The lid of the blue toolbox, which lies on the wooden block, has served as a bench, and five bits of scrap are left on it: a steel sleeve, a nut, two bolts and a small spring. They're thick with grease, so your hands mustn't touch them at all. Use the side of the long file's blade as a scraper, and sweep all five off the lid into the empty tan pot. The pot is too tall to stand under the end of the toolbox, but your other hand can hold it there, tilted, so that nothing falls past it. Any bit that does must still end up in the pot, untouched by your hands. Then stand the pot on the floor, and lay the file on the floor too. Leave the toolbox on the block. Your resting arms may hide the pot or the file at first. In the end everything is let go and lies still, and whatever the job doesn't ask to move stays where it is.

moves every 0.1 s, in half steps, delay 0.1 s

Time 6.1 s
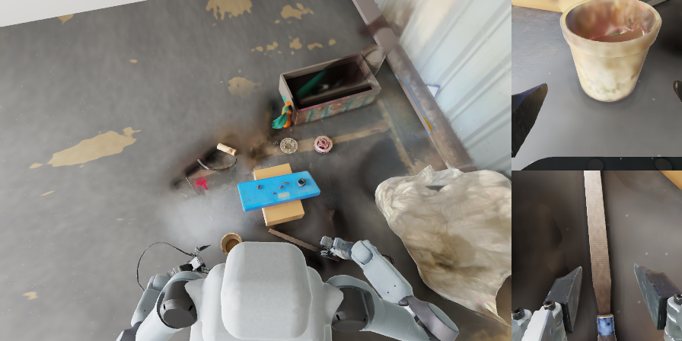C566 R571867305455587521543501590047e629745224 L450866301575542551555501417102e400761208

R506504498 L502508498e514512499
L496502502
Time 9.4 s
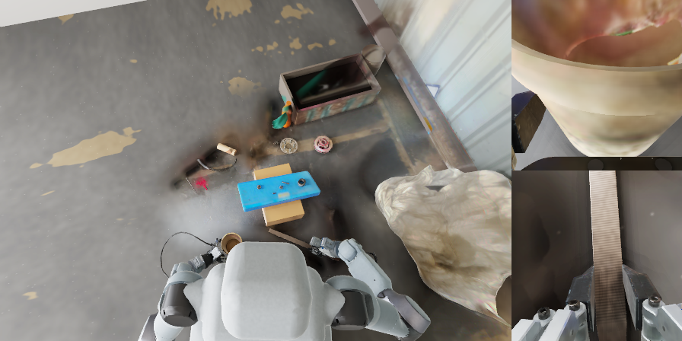C566 R562886308455587519540501592024e619761229 L471879314576543549555500416094e415777218

R503438482505500512490 L490468529499502510490
R505414482509500515490 L482456541497502514490
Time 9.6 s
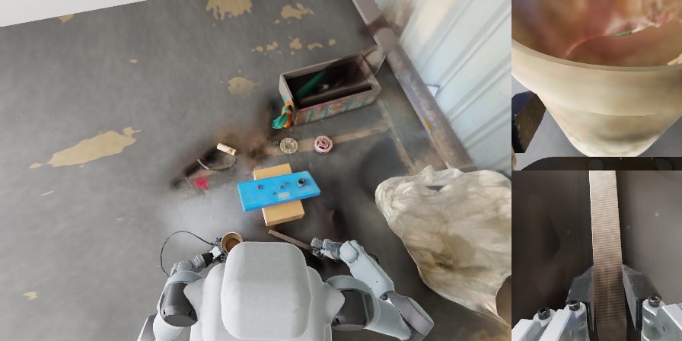C566 R563882306452586519541502591024e621758227 L470878315575545549554500416094e414776217

R507400478511500517490 L476456566499502520490
R502394474509502519490 L475470580497502524490
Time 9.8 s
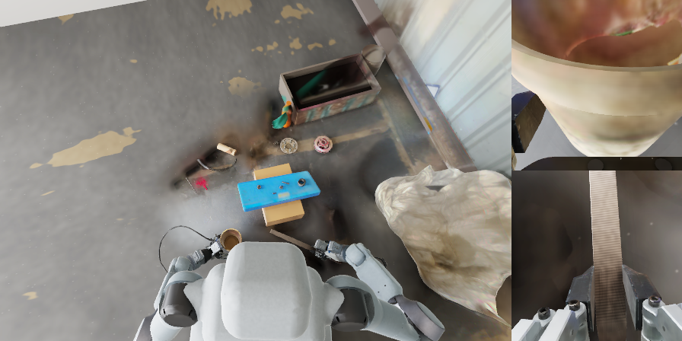C566 R564873304447582522541502591024e625751224 L468875319572550547554502416094e411774217

R506398508507516514490 L471482590496504526490
R510406541505528510490 L470488596496504528490
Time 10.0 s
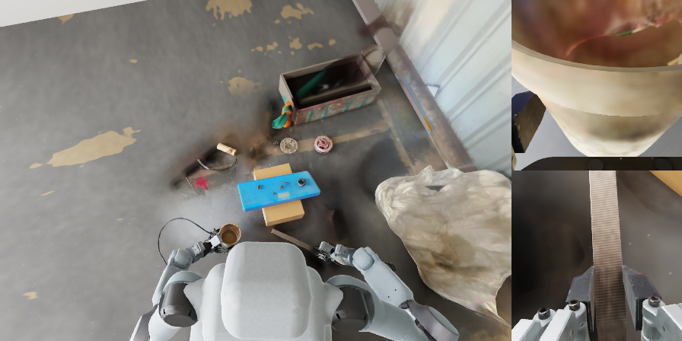C566 R565864302443579525544503590024e629743221 L465873326568558545553504415094e409774219

R511424578504538504490 L471494594496504528490
R514444595500542498490 L475494590496504526490
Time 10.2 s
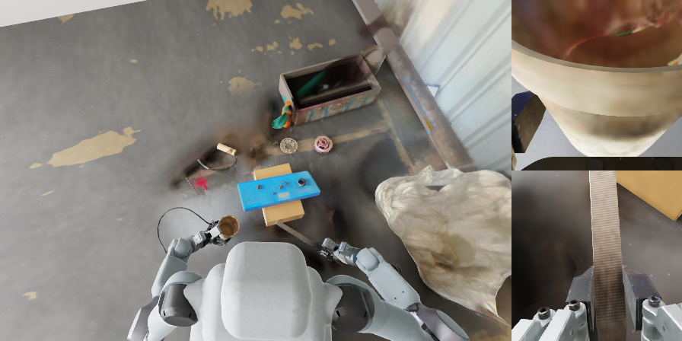C566 R566855307445577533554503584024e631738219 L461873335562566543551508414094e407775225

R508448604500544498490 L471494592496504528490
R507444610502546498490 L469496592494504528490
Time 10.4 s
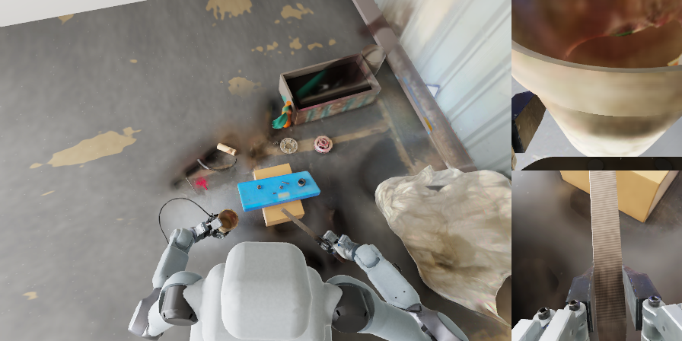C566 R569851316453579539567504574024e630739218 L458874343555573540549510413094e406777231

R508444610500546498490 L475496590494504526490
R508444610500546498490 L475500588494504526490
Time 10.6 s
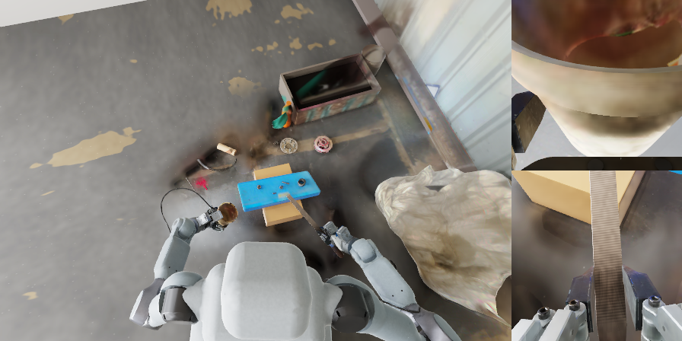C566 R570848326461580546579503561024e627744217 L456874352548579537547513412094e405778239

R511442614502546498490 L490504573495502522490
R509442612502546498490e483552555 L506506564497502516490
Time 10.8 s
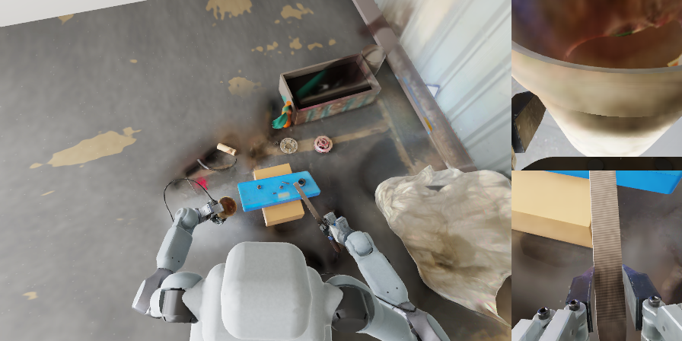C566 R572844336471582550589503546024e623751218 L453874360541584535544515412094e406779248

R508468598500540498490e523512591 L524512537498502508490
R508498576496532494490 L527510524
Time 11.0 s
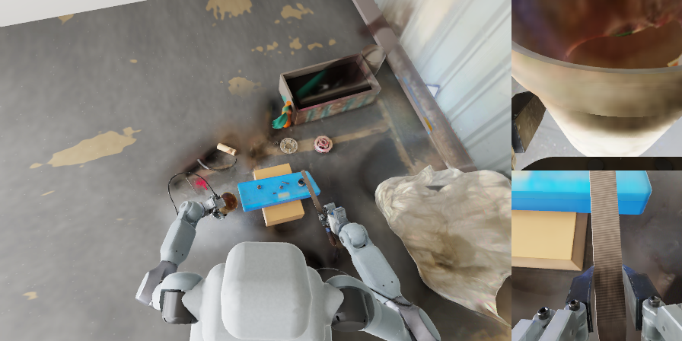C566 R573839347480582554595503530024e621756224 L455875365537586534543516411094e408780253

R506536538492520494490 L529514510
R501552516492510496490e497516548 L529510512
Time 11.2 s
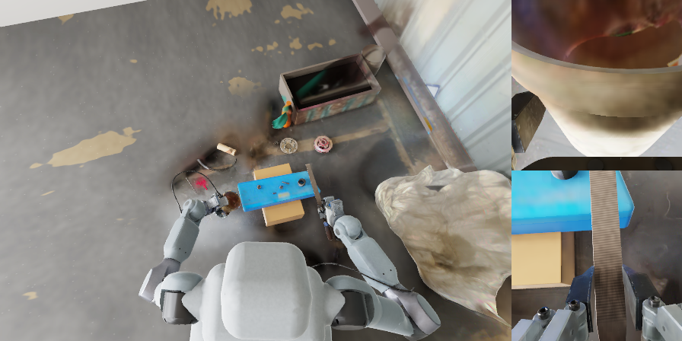C566 R574841353487584553598502520024e623757232 L458876366537587534542516411094e410781256

R502548504492506498490e502504536 L523508511
R504532506494504498490 L517506511
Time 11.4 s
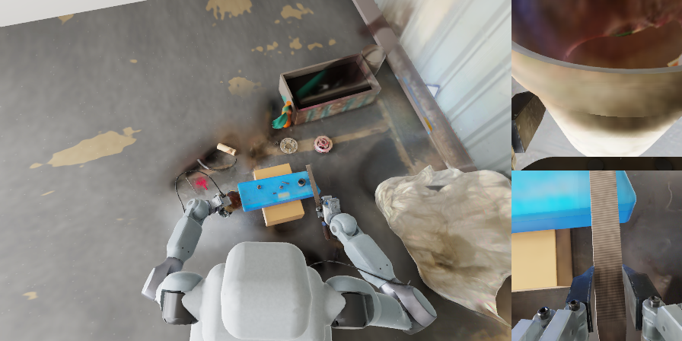C566 R573846354489586551598502518024e623758236 L461877367537587533542516411094e411782257

R507510510 L506504508
R504500508e507494510 L500502504
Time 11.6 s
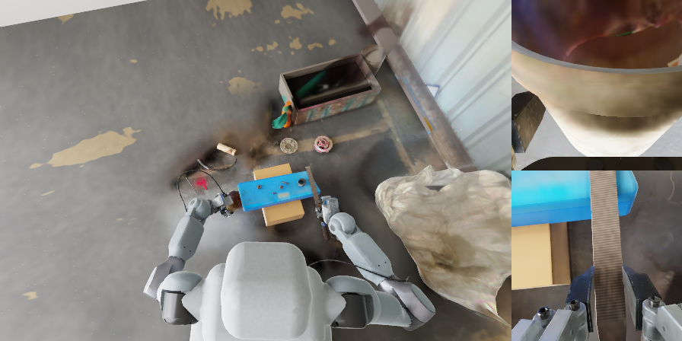C566 R574849354490587549599502517024e623759239 L463877367537587533542516411094e412782257

R502498504e508490506 L498500504
R504498504 L498500504
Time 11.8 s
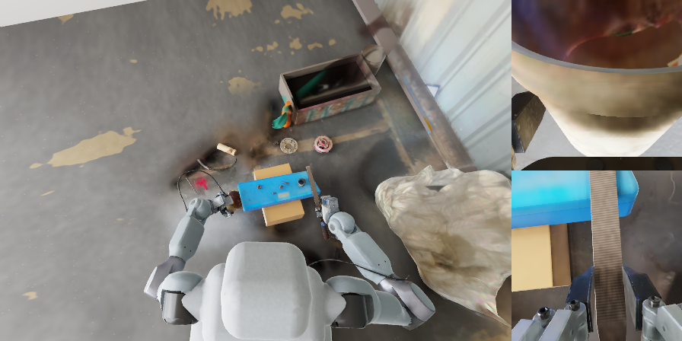C566 R574849354490587549599502516024e623759239 L463878367537587533542516411094e413783257

R504498504 L498500504
R504498504 L498500504
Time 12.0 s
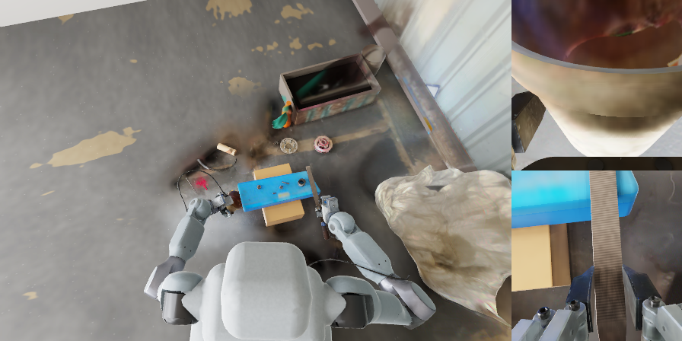C566 R574849354490587549599502516024e623758240 L463878367537587533543516411094e413783257

R504498502 L498500504
R504498502
hold
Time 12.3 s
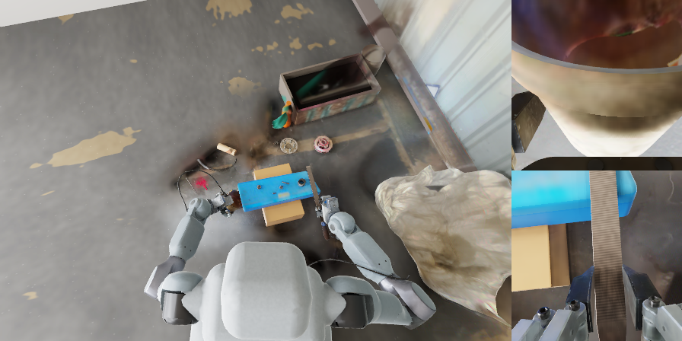C566 R574849354490587549599502516024e623758240 L463878368537587534543517411094e413783258

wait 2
R484498499498500498490
R468498494
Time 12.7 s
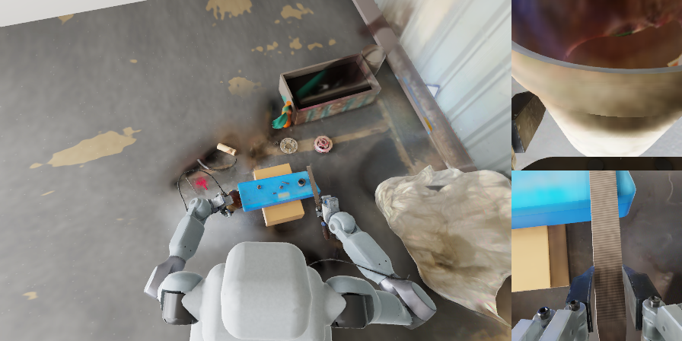C566 R574849354491587549599501516024e623758240 L463878368537587534543517411094e413783258

R445498491496498500490e497504524
R439498490e500502530
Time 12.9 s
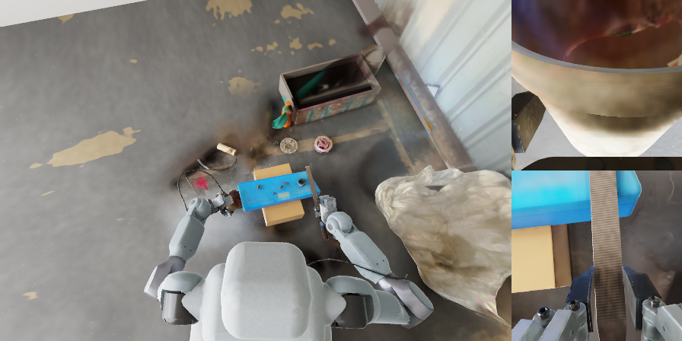C566 R571849354492587548599501515024e622760241 L463878368537587534543517411094e413783258

R439498492
R437498490
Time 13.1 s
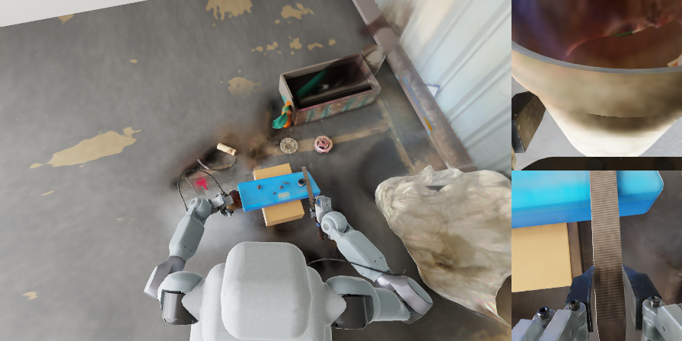C566 R566849353492588547599500515024e622760244 L463878368536587534543517411094e413783258

R435498488498498502490e489512525
R437498490e494506532
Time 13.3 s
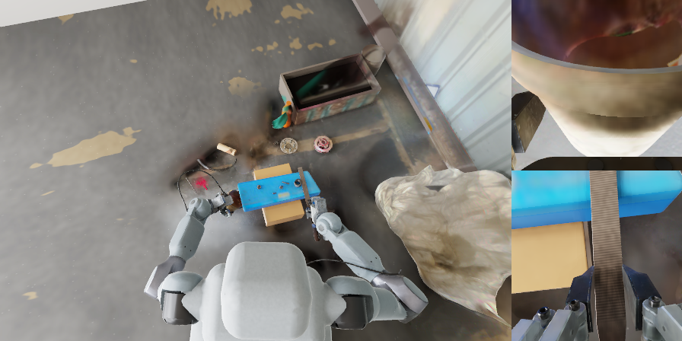C566 R561849352492588547599501515024e620762245 L463878368536587534543517411094e413783258

R439498492
R437498490498498500490
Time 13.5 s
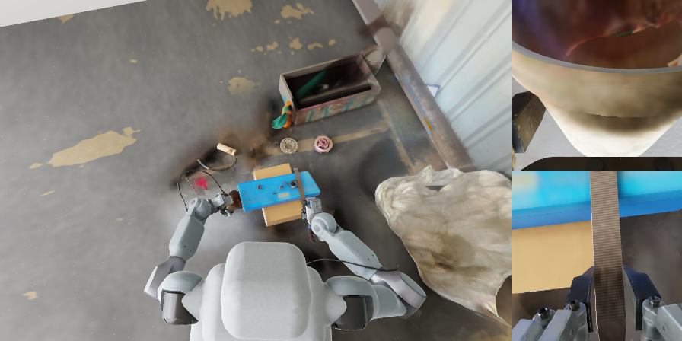C566 R556849351492588547599500515024e619763248 L463878368536587534543517411094e413783258

R433498488e484514531
R435498490e490506539
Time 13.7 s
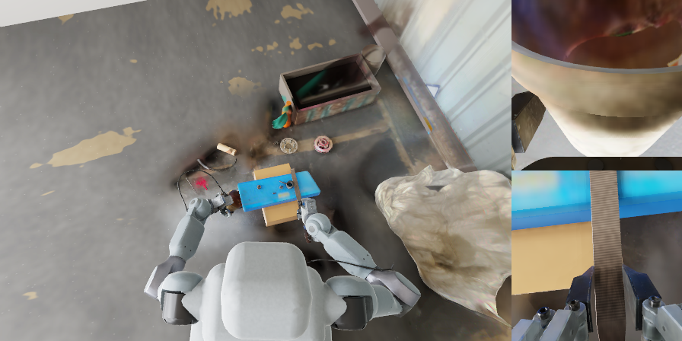C566 R550849350493589546599500515024e617765249 L463878368536587534543517411094e413783258

R439498490498496500490
R439498490
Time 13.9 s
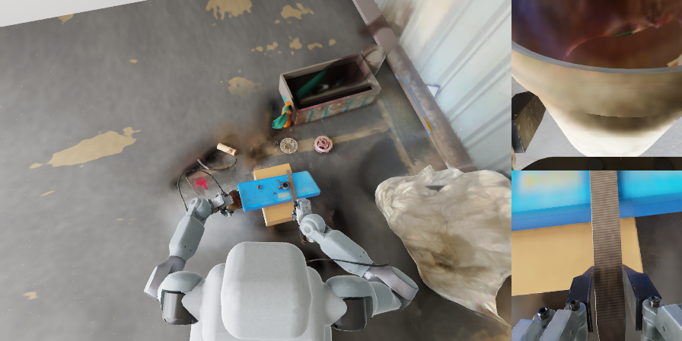C566 R545849350493589545599500515024e616766253 L463878368536587534543517411094e413783258

R435498488
R437498488498498502490e484508539
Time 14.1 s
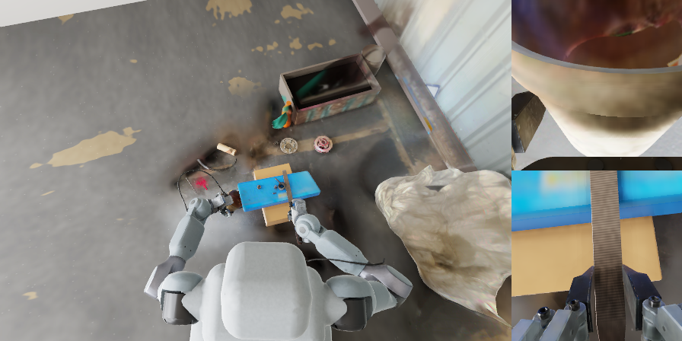C566 R540849349493589545599500516024e613768254 L463878368536587534543517411094e413783258

R437498488e487504549
R439498490498498500490
